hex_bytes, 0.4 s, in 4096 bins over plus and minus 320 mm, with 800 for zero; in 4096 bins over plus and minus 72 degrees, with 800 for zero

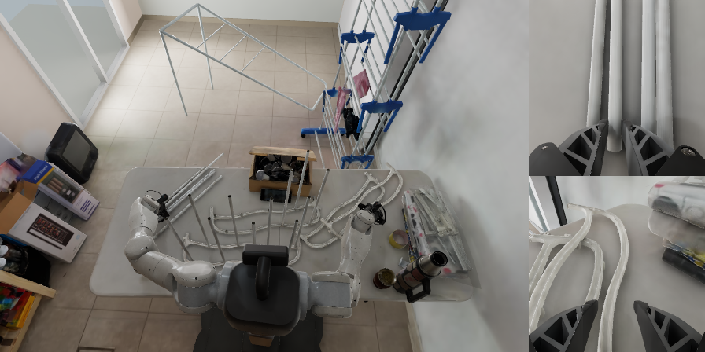R 590 1304 679, 59 55 59, 70 0 -71, 36. L -524 1364 716, 1 88 47, 75 31 -59, 11. Camera 1379, 1 83 56, 100 -1 0

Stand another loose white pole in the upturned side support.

80080080080080080090780981B7EF7FC7FE7FFFFF
